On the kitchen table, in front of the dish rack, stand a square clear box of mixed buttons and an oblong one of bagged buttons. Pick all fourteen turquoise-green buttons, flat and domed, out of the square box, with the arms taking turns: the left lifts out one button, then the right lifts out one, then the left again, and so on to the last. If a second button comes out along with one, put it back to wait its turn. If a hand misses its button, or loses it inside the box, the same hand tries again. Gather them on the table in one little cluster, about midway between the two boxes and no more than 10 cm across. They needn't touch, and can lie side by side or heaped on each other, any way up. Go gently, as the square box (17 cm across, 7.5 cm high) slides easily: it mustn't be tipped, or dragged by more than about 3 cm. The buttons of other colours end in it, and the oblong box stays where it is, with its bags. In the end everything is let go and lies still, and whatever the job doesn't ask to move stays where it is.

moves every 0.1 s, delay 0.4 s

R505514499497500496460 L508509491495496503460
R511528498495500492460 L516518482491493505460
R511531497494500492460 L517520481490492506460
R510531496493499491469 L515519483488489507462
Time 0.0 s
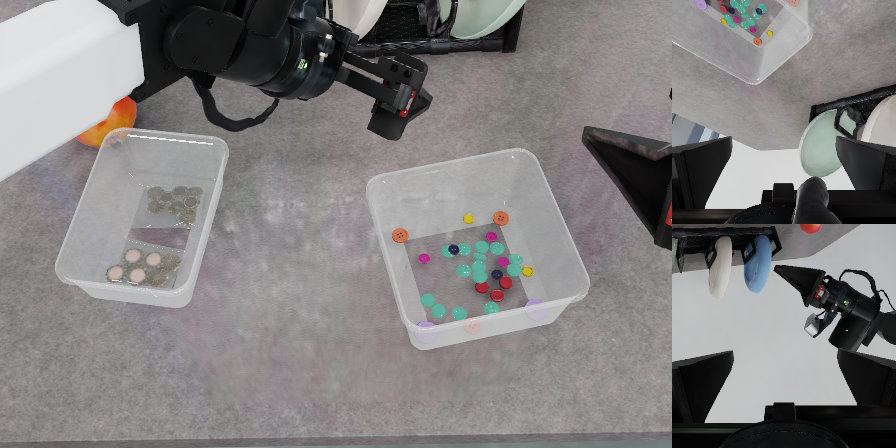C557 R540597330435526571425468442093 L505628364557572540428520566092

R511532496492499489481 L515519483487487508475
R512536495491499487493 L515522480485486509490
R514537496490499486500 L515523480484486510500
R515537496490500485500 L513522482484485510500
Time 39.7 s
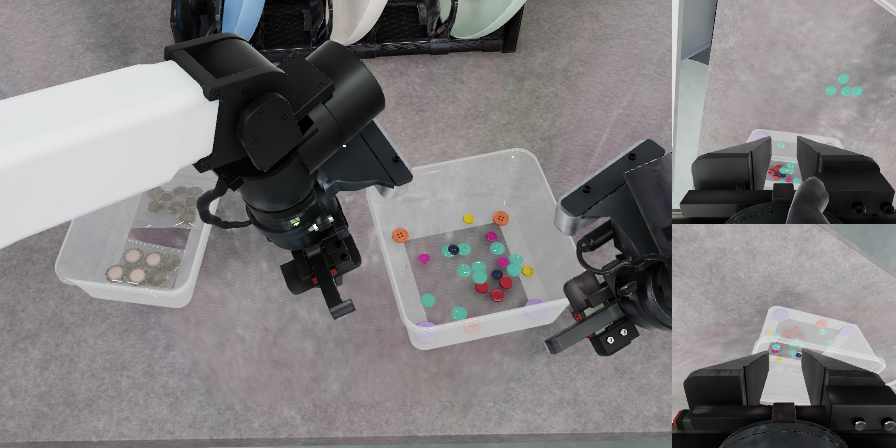C557 R546654327478589540413501450029 L494654334518598504467503594022

R507500499502500500500 L522508507495504511500
R506500499 L526518506495505512500
R505501500 L520525501494505512500
R503501501 L510529501496504511500
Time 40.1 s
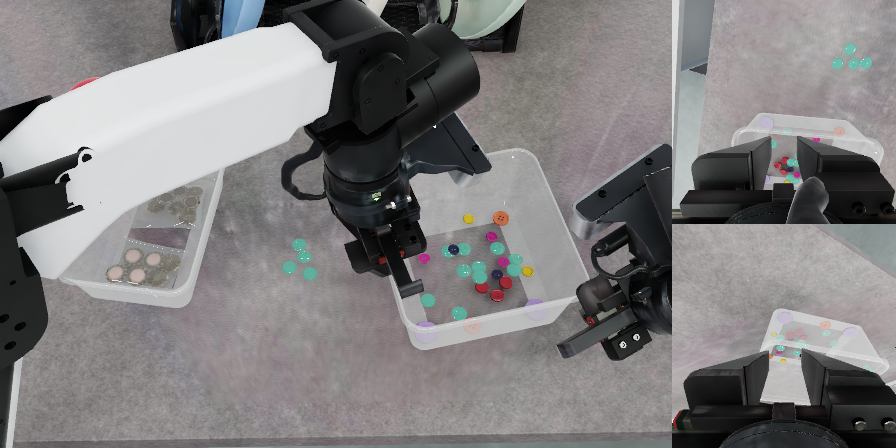C557 R548654326478588541413501451029 L505654337508600498472505596022

R502501501 L502530500497503509500
L499524501498503507500
L499520502499502504500
L497518501499502503500
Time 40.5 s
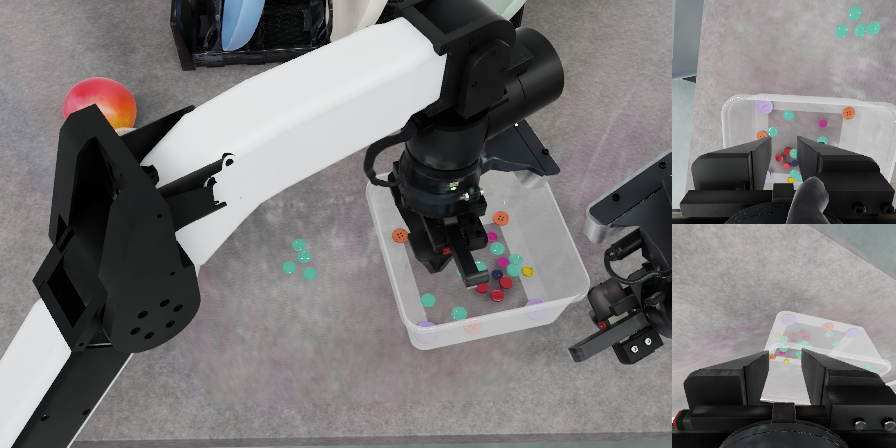C557 R549654325478588542412500452029 L516661339497600492476507597022

L497517501
L497514501
L497512501
L497510501
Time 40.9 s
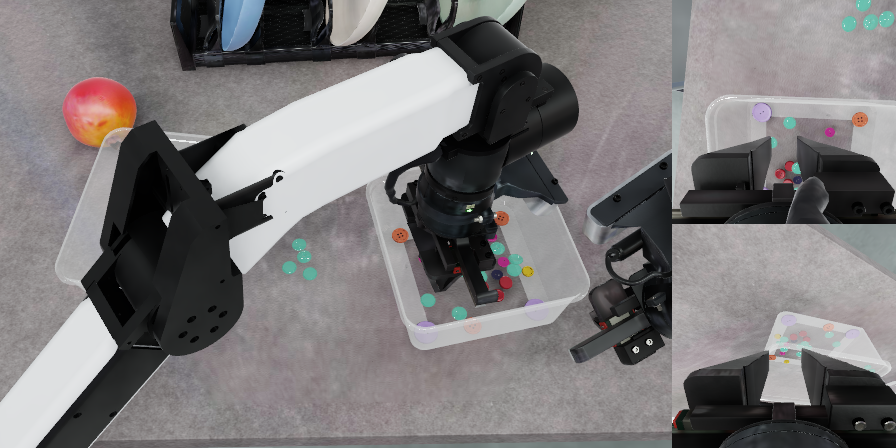C557 R550654325478588542413501452029 L517669339491599489477508597022

L497510501
L497510501
L497510501
L497507501
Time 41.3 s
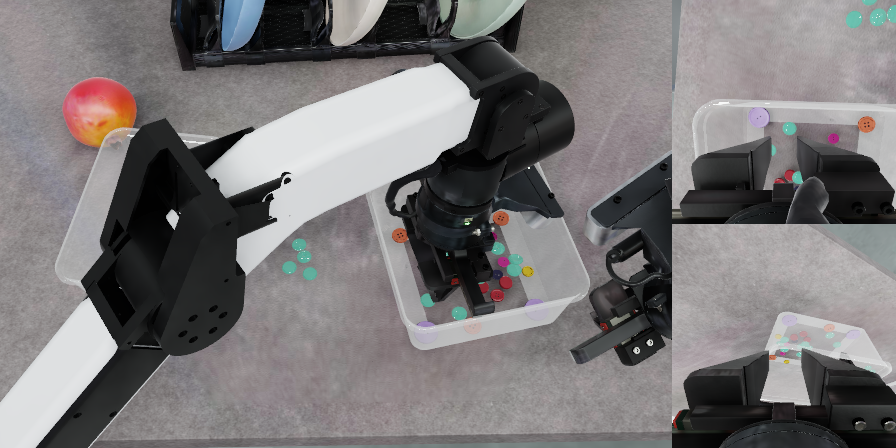C557 R550654325478588542413501451029 L517673339491599489478509597022

L497504501
L497502501
L496502501
L496502501
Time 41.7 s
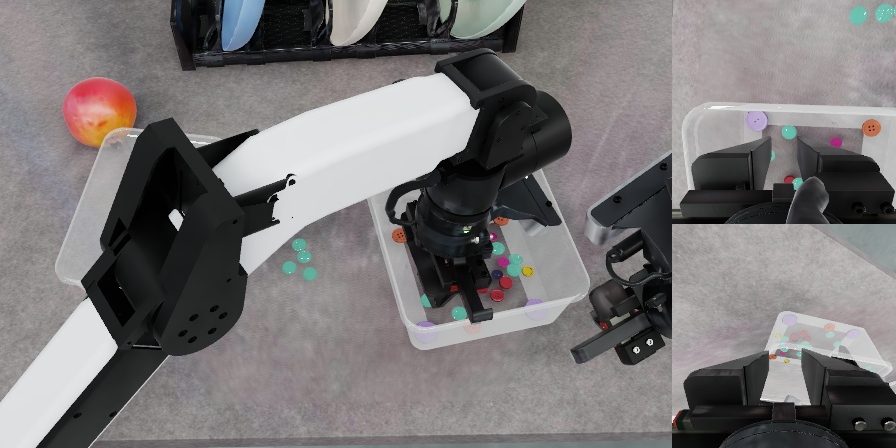C557 R550654325477588542413501451029 L517676339491599489478509597022

L497502500
L498502500
hold
hold
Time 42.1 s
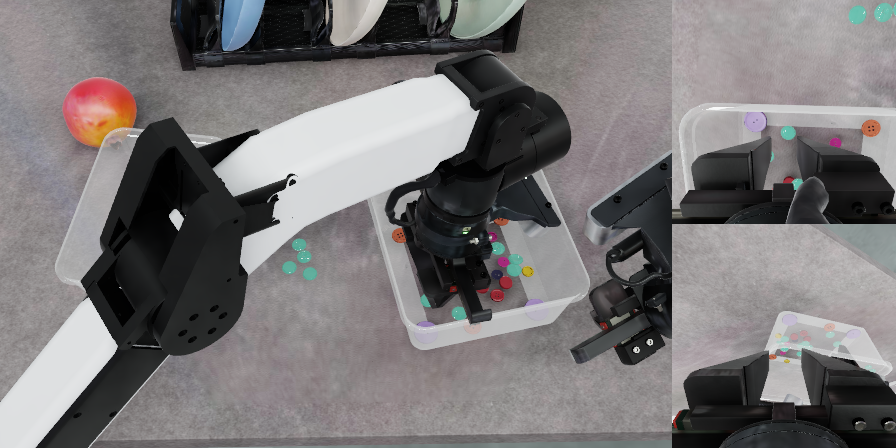C557 R550654325477588542413501451029 L517676339491599489478508597022

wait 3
L501504500
L501507500
L501509501
L502508501
L502506501
